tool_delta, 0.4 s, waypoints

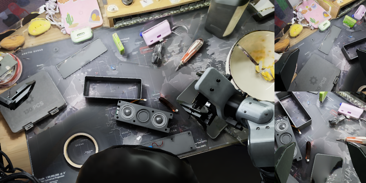R 119 575 115, -59 67 45, 60 -1 80, 69. L -254 536 135, 40 57 72, 89 -7 -44, 82. Camera 727, 0 98 19, 100 0 0

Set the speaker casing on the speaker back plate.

R551434620541487461499
